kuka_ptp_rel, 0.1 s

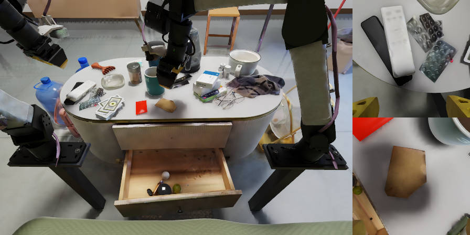R joints 61 121 111 -68 0 -10, 225 18 584, 10 18 -98, 94 -34 3, 78. L joints 13 69 63 -69 12 36, 238 400 635, 30 -15 -94, -42 -91 1, 55. Camera -276 -8 900, 71 1 -71, 1 -100 0

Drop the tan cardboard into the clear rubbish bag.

R: PTP_REL {A1 0.13, A2 0.32, A3 -2.02, A4 2.27, A5 0.26, A6 0.21}
R: GRIP(77.9)
L: GRIP(55.6)
